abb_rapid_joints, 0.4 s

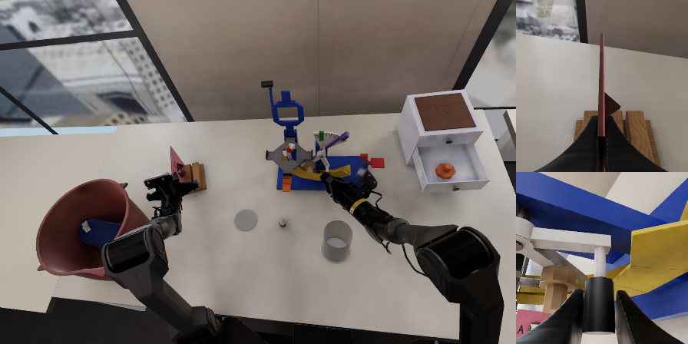R joints 32 119 -53 -10 -46 76, 439 -11 98, 76 59 -27, 0 -42 -91, 19. L joints 26 106 -40 11 -43 -7, 428 482 122, 89 31 -33, 33 -94 0, 4. Camera -6 1 892, 50 22 -84, 12 -98 -18
T_ROB_R: MoveAbsJ [32.2,118.9,-53.4,-10.3,-46.2,76.2], vmax, fine, tool0;
T_ROB_R: g_MoveTo 19.3;
T_ROB_L: MoveAbsJ [26.3,106.3,-40.4,11.2,-42.5,-6.9], vmax, fine, tool0;
T_ROB_L: g_MoveTo 3.9;

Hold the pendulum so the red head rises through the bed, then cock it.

T_ROB_R: MoveAbsJ [32.7,119.5,-53.5,-10.8,-47.7,76.8], vmax, fine, tool0;
T_ROB_R: g_MoveTo 0.0;
T_ROB_L: MoveAbsJ [26.3,105.9,-40.6,11.6,-40.9,-7.4], vmax, fine, tool0;
T_ROB_L: g_MoveTo 0.0;
